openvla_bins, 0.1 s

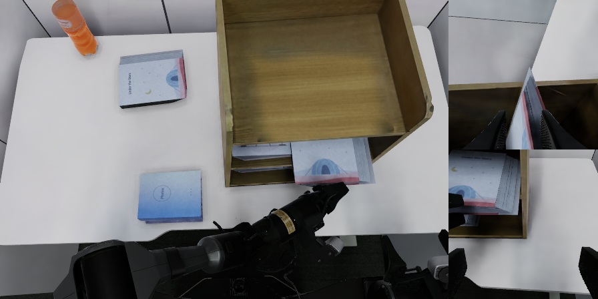R 340 162 676, -9 -65 75, 100 -9 4, 99. L 225 88 757, 83 -36 43, -21 51 84, 28. Camera 957, -2 -32 -95

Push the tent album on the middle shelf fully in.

128 128 128 128 128 128 255 128 128 130 128 128 128 68
